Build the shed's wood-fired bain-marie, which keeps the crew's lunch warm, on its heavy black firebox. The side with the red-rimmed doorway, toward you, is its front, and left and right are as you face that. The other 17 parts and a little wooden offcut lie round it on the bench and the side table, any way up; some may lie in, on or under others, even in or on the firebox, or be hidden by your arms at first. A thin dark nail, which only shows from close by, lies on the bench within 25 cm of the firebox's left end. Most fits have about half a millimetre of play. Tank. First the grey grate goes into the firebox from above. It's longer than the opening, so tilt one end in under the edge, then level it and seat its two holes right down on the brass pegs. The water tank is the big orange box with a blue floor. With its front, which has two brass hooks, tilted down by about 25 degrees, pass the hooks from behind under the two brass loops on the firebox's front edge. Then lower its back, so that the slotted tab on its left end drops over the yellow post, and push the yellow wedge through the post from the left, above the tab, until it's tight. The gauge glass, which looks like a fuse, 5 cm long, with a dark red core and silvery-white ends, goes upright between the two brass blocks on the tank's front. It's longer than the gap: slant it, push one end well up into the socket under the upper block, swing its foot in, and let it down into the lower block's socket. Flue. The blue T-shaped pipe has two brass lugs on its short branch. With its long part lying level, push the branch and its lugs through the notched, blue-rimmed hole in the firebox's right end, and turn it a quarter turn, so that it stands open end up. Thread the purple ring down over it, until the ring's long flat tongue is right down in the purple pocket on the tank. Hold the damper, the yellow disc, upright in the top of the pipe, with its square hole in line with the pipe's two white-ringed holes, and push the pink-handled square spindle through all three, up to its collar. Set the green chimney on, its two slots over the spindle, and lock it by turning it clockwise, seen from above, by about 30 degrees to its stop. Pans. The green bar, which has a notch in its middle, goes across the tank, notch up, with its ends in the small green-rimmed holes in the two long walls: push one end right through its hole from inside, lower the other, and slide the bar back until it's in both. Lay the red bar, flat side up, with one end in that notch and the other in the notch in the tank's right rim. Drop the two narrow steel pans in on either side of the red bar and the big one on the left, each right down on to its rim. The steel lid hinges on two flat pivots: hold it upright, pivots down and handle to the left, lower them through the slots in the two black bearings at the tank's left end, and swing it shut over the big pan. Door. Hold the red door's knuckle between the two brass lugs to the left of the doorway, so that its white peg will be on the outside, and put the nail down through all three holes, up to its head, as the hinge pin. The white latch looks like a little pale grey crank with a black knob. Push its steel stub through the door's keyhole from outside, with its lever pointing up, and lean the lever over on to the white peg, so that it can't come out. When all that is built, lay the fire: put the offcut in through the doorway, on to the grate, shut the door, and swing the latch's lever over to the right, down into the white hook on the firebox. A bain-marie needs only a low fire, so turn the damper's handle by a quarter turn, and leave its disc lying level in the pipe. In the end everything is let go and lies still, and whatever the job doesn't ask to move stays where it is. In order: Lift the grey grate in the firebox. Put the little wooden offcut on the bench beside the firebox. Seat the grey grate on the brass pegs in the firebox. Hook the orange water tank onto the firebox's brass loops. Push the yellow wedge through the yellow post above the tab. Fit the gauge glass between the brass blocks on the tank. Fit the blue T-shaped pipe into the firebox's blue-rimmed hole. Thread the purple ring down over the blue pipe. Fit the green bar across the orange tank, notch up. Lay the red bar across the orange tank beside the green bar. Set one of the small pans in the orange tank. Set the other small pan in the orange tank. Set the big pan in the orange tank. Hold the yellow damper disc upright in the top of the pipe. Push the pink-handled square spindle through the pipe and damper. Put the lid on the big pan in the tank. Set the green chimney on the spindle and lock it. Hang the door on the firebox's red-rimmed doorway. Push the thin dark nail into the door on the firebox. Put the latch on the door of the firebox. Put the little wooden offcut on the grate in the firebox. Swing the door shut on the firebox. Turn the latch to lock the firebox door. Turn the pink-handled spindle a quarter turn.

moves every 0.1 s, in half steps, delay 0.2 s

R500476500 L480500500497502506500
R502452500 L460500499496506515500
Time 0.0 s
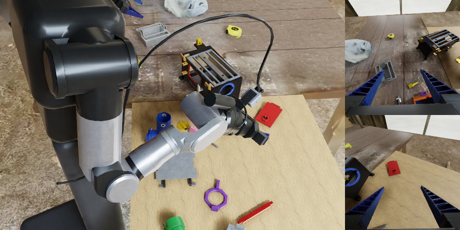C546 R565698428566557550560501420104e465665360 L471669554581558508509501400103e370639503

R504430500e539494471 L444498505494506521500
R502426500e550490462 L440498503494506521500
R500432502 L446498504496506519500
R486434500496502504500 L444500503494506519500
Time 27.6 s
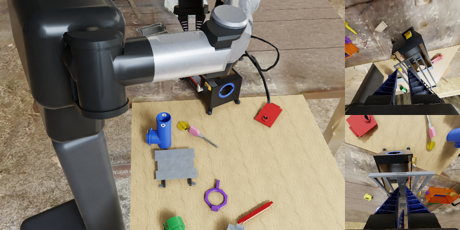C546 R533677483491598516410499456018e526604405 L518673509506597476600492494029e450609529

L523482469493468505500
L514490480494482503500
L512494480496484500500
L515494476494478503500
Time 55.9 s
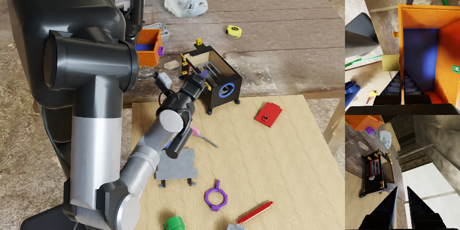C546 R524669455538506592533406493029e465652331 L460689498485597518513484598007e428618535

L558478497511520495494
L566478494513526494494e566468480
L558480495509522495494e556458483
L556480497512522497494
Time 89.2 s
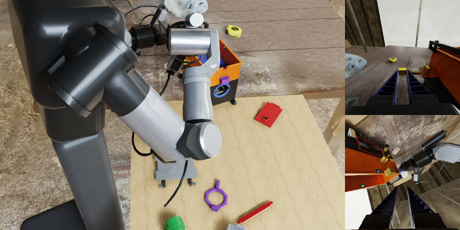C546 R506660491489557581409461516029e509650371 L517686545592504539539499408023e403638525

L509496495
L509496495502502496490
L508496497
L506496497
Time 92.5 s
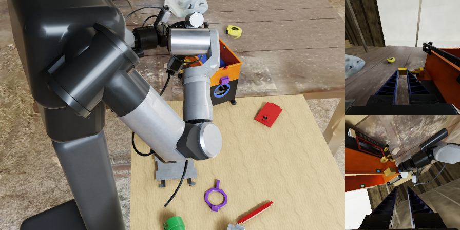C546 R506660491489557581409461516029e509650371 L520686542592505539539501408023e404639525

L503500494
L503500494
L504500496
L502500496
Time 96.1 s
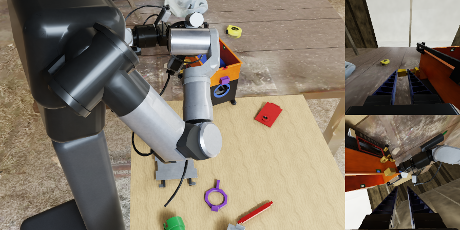C546 R506660491489557581409461516029e509650371 L522685539596504527527501404030e405636527

L499504490498504500500
L499502490
L501504490
L503502490
L503502488
L503502488
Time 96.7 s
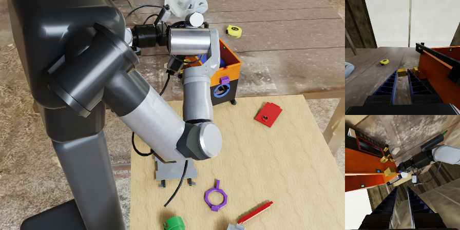C546 R506660491489557581409461516029e509650371 L522685538597504526526500403030e405636527

L504502485
L504504485
L504504483
L506502481
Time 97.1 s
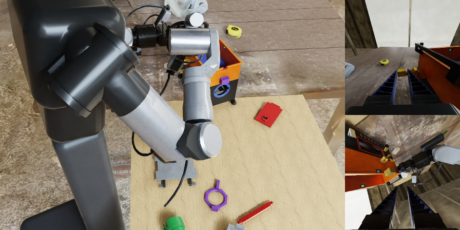C546 R506660491489557581409461516029e509650371 L523685538596504526526501403030e405636527

L506502479
L500500500500500500500
hold
hold
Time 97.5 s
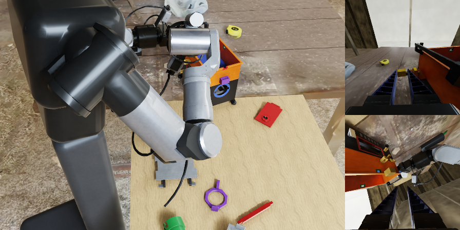C546 R506660491489557581409461516029e509650371 L523685538596504527527501404030e405637527

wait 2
L499502494
L499506490496502500500
L499504490
L501504488
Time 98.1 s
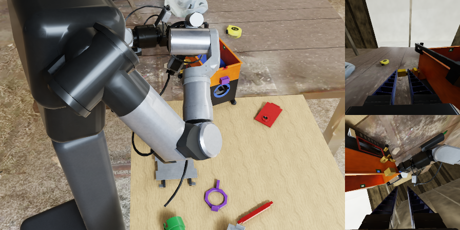C546 R506660491489557581409461516029e509650371 L523685538596504527527501404030e405637527

L502502486
L504502483
L504504483
L504504483
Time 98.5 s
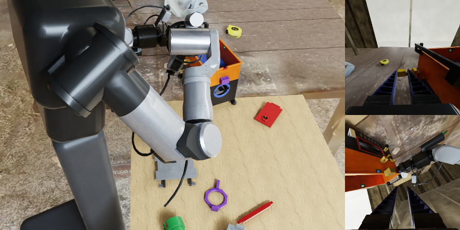C546 R506660491489557581409461516029e509650371 L523685538596504527527500404030e405637527

L506504481
L506504479
L504504479
L500500500500500500500
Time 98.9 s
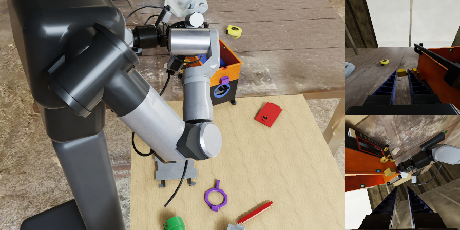C546 R506660491489557581409461516029e509650371 L523685537596504528528501404030e405637527

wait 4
L498504498487500495500
L496506498477500491500
L498506500475500491500
L498508500475500491500
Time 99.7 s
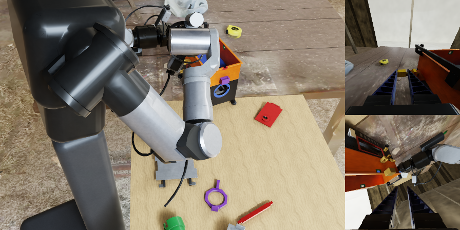C546 R506660491489557581409461516029e509650371 L523685538596503527528494404030e405637526

L498506498487500495500
L498504498
L498504498
L498504498
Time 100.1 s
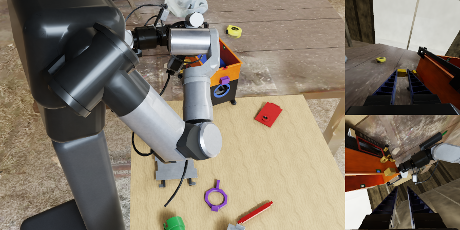C546 R506660491489557581409461516029e509650371 L523685538596501527527480406029e405638526

L498504498
L498504498
L498504498
L498504498
L498504498
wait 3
L502500498
L501500494
L503500492
L503500492
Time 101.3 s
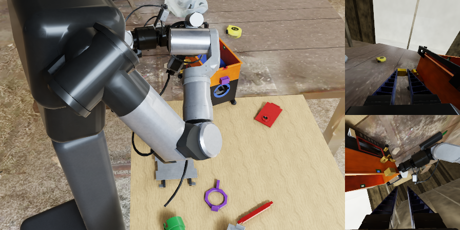C546 R506660491489557581409461516029e509650371 L523686538596501527527481406029e405638526

L503500492
L503500490
L505500487
L505500487
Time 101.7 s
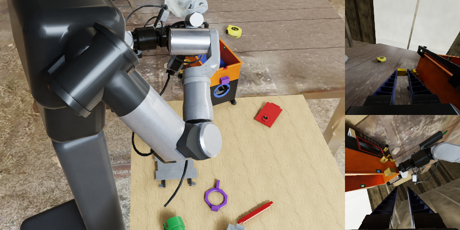C546 R506660491489557581409461516029e509650371 L523686537596501528528481406029e405638526

L505500487
L504500485
L504500485
L504500485
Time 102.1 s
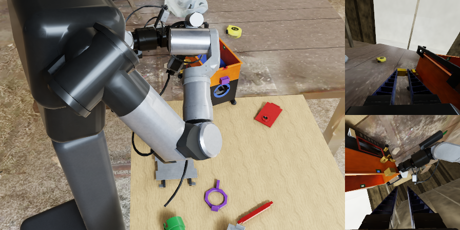C546 R506660491489557581409461516029e509650371 L523686537596501528528481406030e406639525

L504500485
L504500485
L504500485
L504500485
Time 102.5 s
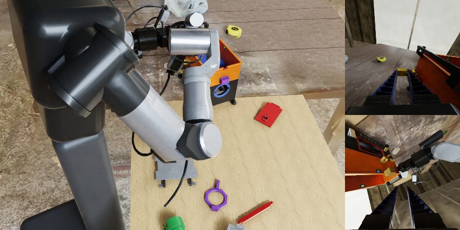C546 R506660491489557581409461516029e509650371 L523685537596501529528481406030e406639525

L504500485
L504500485
L504500485
L504500485
L504500485
L504500485
L504498485
L507496487
L507496487
L507496487
L507496487
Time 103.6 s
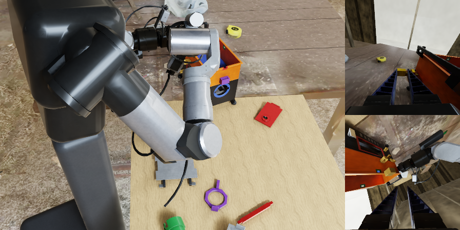C546 R506660491489557581409461516029e509650371 L523685537596501529529481406030e405639525

L504498485
L504498485
L507496487
L507496487
L505496487
L487498489
L467500492500500500500
L446504484497498506500
L435506479493498511500
L454498487495498507500
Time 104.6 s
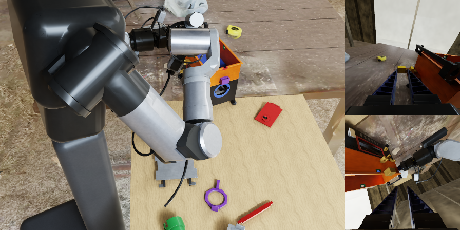C546 R506660491489557581409461516029e509650371 L518686535596503529529481406030e402638526

L469502490492496517507
L467506490489494527507
L468502484485496528505
L470504483485496528500
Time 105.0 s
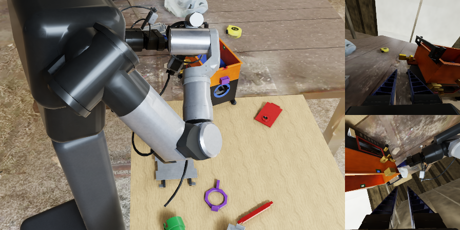C546 R506660491489557581409461516029e509650371 L508690532594518531534479408033e395631528

L472506485485494530500
L474506485485494530500
L474502483485496528500
L472504485485496528500
